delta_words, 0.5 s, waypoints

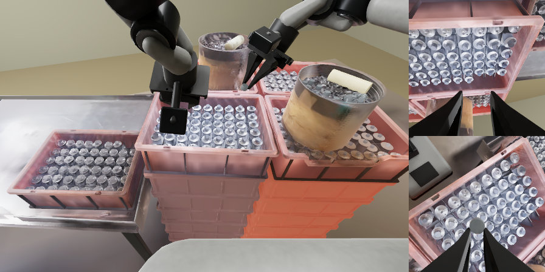R 103 252 421, -49 85 -20, -75 -28 60, 13. L -49 266 361, -8 92 38, -99 -10 5, 28. Base. Camera 1432, 0 71 70, 100 0 0

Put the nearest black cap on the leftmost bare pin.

R left 57 down 7 near 3 tipaway 4 ccw 8 tipleft 3 close 5 L right 17 near 19 tipaway 10 cw 11 tipleft 5 open 1 B500500500
